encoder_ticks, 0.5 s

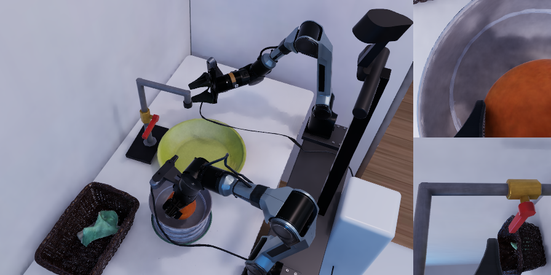R joints 6 103 -43 -46 -61 112, 416 -118 213, 70 71 -7, -3 -7 -100, 60. L joints -11 73 -52 0 54 -1, 271 260 172, 30 -7 -95, -16 -99 2, 84. Camera -46 754 1186, 27 -57 -78, -90 -43 0
2119,3218,1564,1528,1349,3320,60,1928,2882,1460,2050,2668,2042,84

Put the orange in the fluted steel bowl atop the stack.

2119,3218,1564,1528,1349,3320,60,1934,2926,1504,2048,2601,2048,52
